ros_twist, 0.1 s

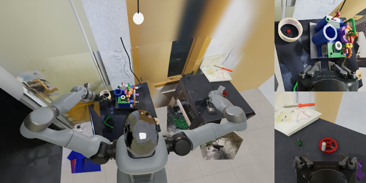R 492 -812 51, 42 -62 -66, -77 -63 10, 87. L 436 231 195, 22 -50 -84, -10 -87 49, 24. Camera -173 16 1247, 54 -3 -84, -8 -100 -2

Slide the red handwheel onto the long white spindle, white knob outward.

right_twist: {linear: {x: -0.005, y: -0.037, z: -0.019}, angular: {x: 0.14, y: 0.09, z: -0.22}}
right_gripper: {position: 0.087}
left_twist: {linear: {x: 0.000, y: 0.000, z: 0.000}, angular: {x: 0.00, y: 0.00, z: 0.00}}
left_gripper: {position: 0.025}
